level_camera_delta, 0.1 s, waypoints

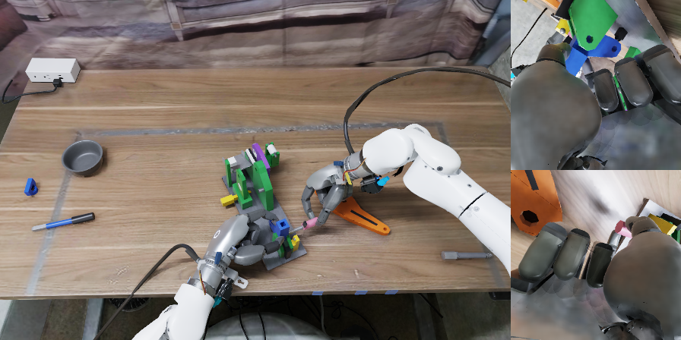R 137 824 427, -11 81 -58, 27 -54 -80, 12, tips -38 -151 233, -38 -174 233, -14 -141 137, 7 -140 130, 21 -146 122. L 52 801 387, 87 46 18, -21 1 98, 21, tips -57 155 217, -58 185 218, -25 149 131, -6 151 126, 10 156 118. Camera 877, 0 82 57, 100 0 0

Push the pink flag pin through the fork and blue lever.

R493500497500500500488t500500500i500500500m500500500 L500500499500500500479t500500500i500500500
